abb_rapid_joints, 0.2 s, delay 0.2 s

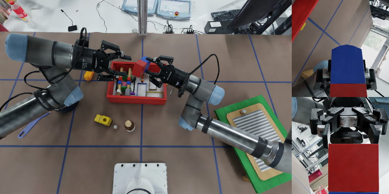R joints 33 -55 71 28 87 -34, 517 -30 305, 42 90 9, 50 -31 81, 50. L joints -46 -124 -91 -176 -127 -140, 471 44 361, 5 -92 -38, 50 -31 81, 63. Camera 188 -20 788, 36 -1 -93, 0 -100 1
T_ROB_R: MoveAbsJ [32.6,-54.8,70.8,27.6,87.5,-33.6], vmax, fine, tool0;
T_ROB_R: g_MoveTo 49.7;
T_ROB_L: MoveAbsJ [-46.1,-123.6,-90.6,-175.8,-127.1,-139.9], vmax, fine, tool0;
T_ROB_L: g_MoveTo 62.8;

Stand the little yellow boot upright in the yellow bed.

T_ROB_R: g_MoveTo 10.3;
T_ROB_L: MoveAbsJ [-45.7,-122.2,-92.7,-173.6,-127.0,-138.6], vmax, fine, tool0;
